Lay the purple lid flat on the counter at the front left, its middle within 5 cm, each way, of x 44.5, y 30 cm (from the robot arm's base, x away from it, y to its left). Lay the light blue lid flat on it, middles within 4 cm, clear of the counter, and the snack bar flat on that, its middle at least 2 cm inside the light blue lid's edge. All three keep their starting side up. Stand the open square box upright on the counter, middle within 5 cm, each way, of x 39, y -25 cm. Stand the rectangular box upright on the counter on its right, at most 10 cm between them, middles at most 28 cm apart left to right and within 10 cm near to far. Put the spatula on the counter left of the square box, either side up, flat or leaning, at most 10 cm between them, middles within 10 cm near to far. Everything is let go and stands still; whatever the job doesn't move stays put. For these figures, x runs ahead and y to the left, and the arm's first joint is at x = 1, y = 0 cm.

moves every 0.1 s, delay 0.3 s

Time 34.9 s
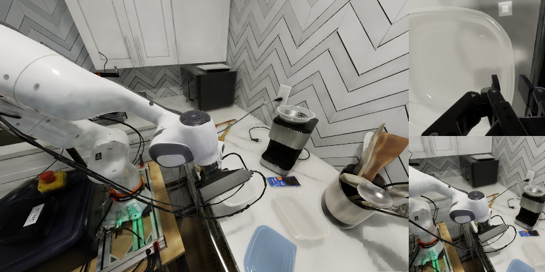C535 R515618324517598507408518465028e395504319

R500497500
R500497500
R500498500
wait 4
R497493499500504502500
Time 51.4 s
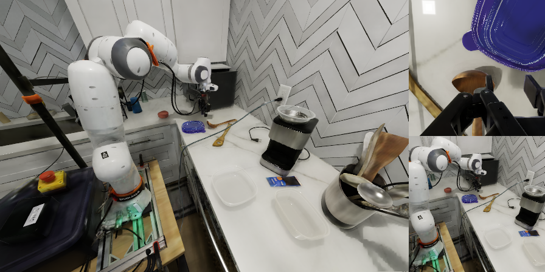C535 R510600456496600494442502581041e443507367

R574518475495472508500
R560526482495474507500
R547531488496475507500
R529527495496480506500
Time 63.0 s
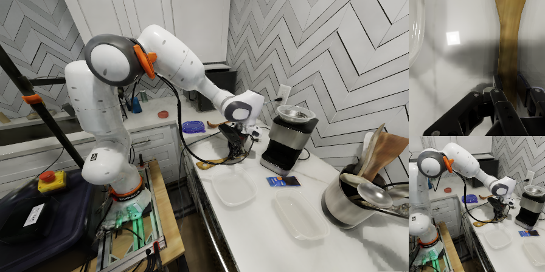C535 R538624376480598495464497593027e448505351

R498501496
R498501497
R498501498
hold
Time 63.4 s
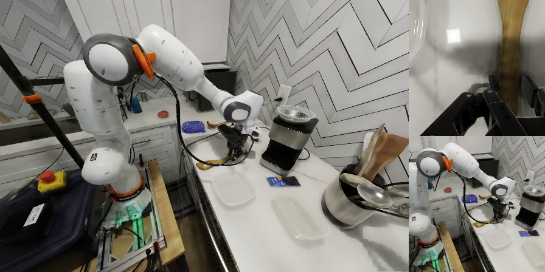C535 R538625376481598495462497593036e448505351

hold
hold
R499494501
R499488501499501500500
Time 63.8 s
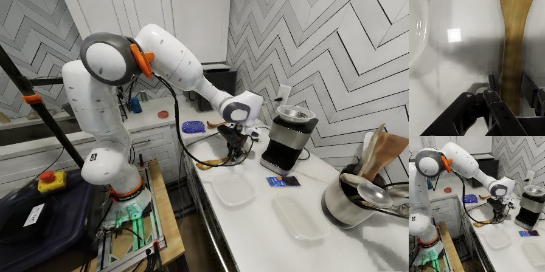C535 R538625375481598495462498593036e446504350

R499468499499502499500
R500449499499503498500
R501429492498505496500
R503415487497507495500
R506425474497509494500
R509440464497510494500
R516464448497510494500
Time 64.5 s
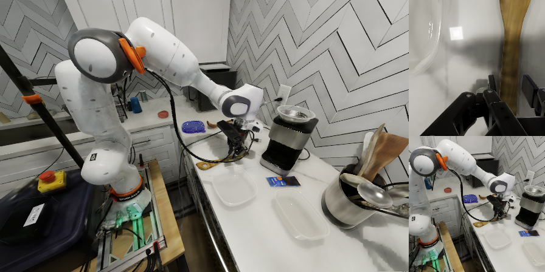C535 R538613373485599494463500593036e441502349

R522480437496510495500
R532491433497509495500
R542496433497508495500
R554498438498506494500
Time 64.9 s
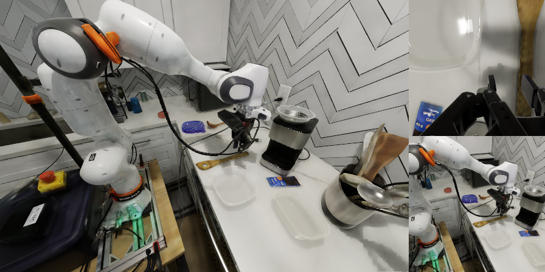C535 R542599356492599491472506596036e434500345

R563499441498506494500
R570500447498505495500
R573500451498504496500
R569501460498503497500
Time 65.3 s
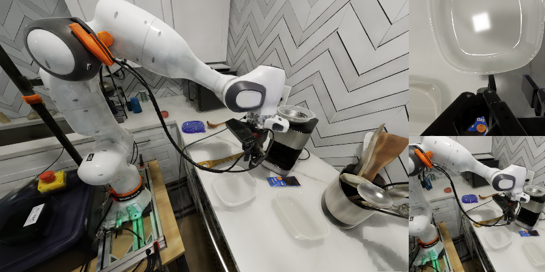C535 R553600336497599490480509597036e439502343

R563501467498503497500
R551501479499503497500
R541500488499503497500
R529497496500502498500
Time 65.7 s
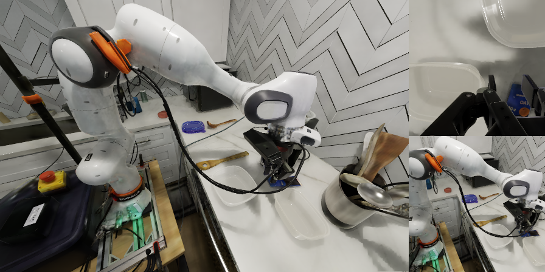C535 R566601323500599488483512598036e449505342

R522495501
R517493503
R515492503
R513493503
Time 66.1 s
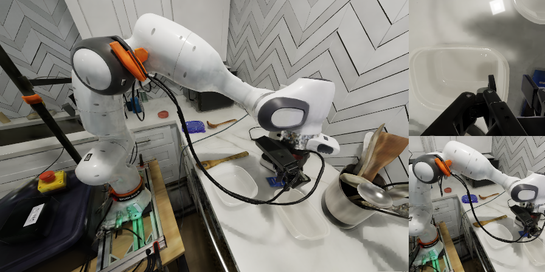C535 R573603319501599486485514598036e455508341

R513493503
R511494503
R508496504
R504497504
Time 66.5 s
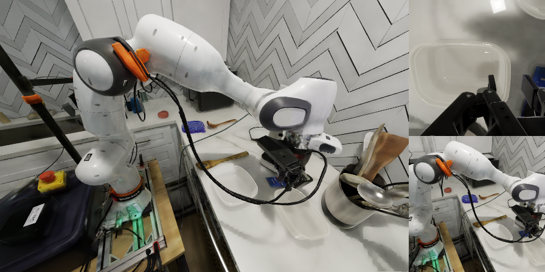C535 R575602319503599486485514598036e457509341

R500498503
R498498502
R497499501
R497499500
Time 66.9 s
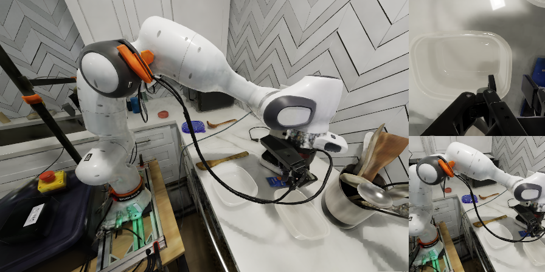C535 R577602320503599487486513598036e458510342

R498500500
hold
hold
hold
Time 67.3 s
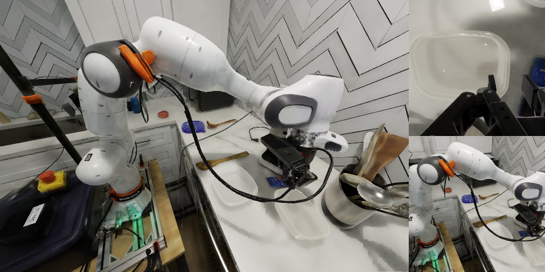C535 R576602320502599487486513598036e458510342

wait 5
R498505500
R498511500
R498520500
R499529500
R502532500
R505532500
R506526500500499497500
R506519500500500497500
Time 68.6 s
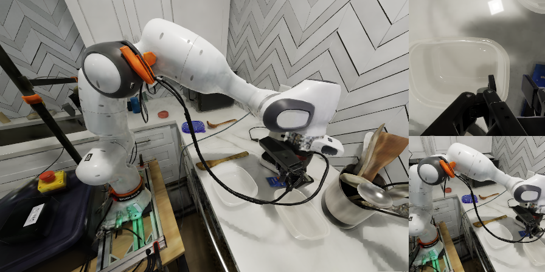C535 R575608320500599487486513598036e459511342

R505512500500500497500
R505507500500500497500
R505504500500500497500
R505504500500500497500
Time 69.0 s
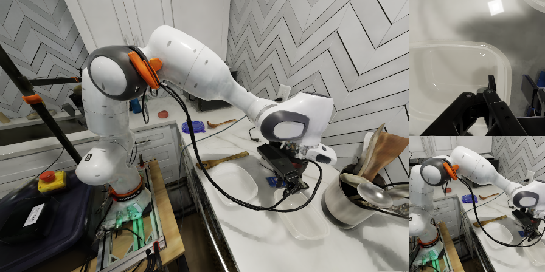C535 R575613320500599487485513598036e461512342

R505504500500500497464
R504504500500500497464
R502503500500500498467
R501502500500500499477
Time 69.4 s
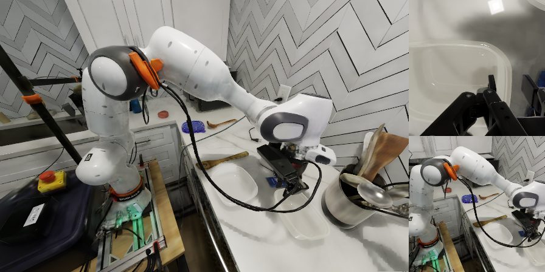C535 R576613320501599487485513598028e461512342

R500500500500501500486
R499500500500501500491
R499496500500501500492
R499492500500501500492
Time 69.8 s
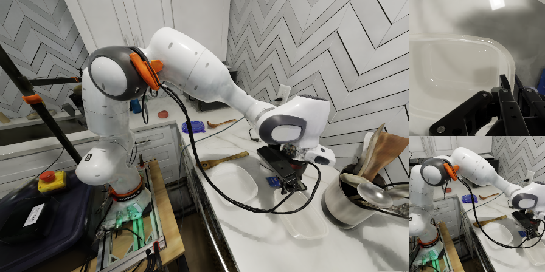C535 R576614320503599487485513598009e461512342

R499479500
R499467500
R498462500
R497462500
R496472500
